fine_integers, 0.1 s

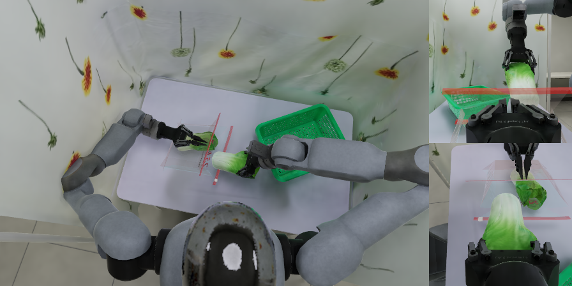R 312 -60 188, 11 43 -90, 97 -26 0, 65. L 391 70 183, -25 -97 2, -97 25 0, 9. Camera 19 24 1280, 32 1 -95, 4 -100 1
31166,-6002,18783,-22320,-17171,-5216,6488,39137,7011,18332,10099,-13066,10243,881

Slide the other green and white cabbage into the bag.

31977,-3212,16888,-22302,-17238,-5161,2434,39143,7014,18333,10122,-13070,10252,0
